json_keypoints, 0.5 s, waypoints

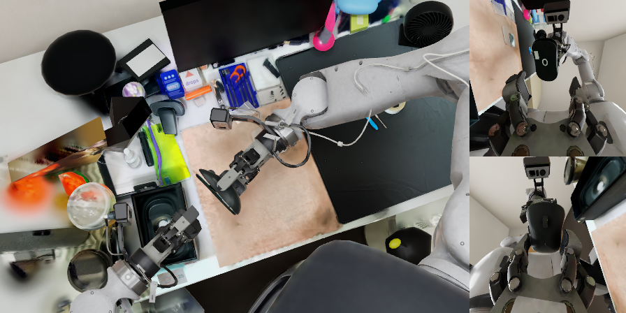R 355 -121 205, 13 98 -12, -1 -12 -99, 60. L 365 -41 217, -9 -99 -8, -6 -7 100, 78. Camera 225 5 1162, 15 -19 -97, -78 -63 0
{"right": {"points": [338.6, -238.9, 219.0, 354.9, -116.1, 244.4, 354.3, -125.7, 164.9]}, "left": {"points": [375.8, 78.5, 225.7, 362.5, -44.2, 265.5, 368.0, -37.2, 167.6]}}

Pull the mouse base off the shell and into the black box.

{"right": {"points": [339.1, -238.3, 216.6, 356.2, -118.9, 232.6, 356.2, -120.3, 192.6]}, "left": {"points": [377.6, 60.1, 217.3, 361.1, -59.9, 263.2, 362.6, -57.8, 166.0]}}
